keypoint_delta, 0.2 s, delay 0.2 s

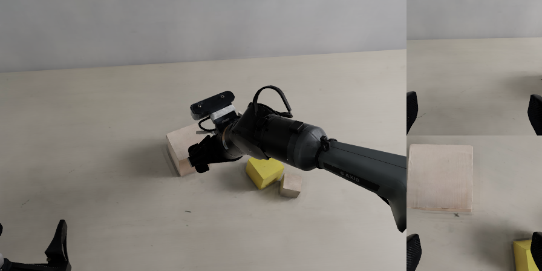R 35 579 349, -18 90 40, 89 -2 45, 99. L -284 523 160, -4 27 96, 100 3 3, 100. Camera 710, 0 84 55, 100 0 0

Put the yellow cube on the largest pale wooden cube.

R566508493495502484498506498
